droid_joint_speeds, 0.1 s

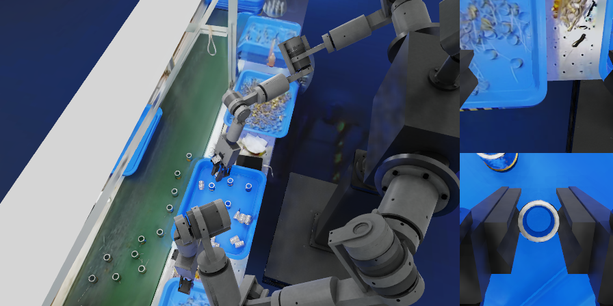R joints 153 -98 -133 -36 41 66 -1, 497 42 39, 21 27 -94, 77 -64 -1, 21. L joints 49 68 -84 -110 -48 138 -50, 406 476 279, 2 -1 -100, 2 -100 1, 74. Camera 238 678 1275, 16 -52 -84, -95 -30 0

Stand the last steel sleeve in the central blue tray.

[-0.08, -0.04, 0.28, -0.01, -0.24, 0.03, -0.14, 1.00, 0.00, 0.00, 0.00, 0.00, 0.00, 0.00, 0.00, 0.00]
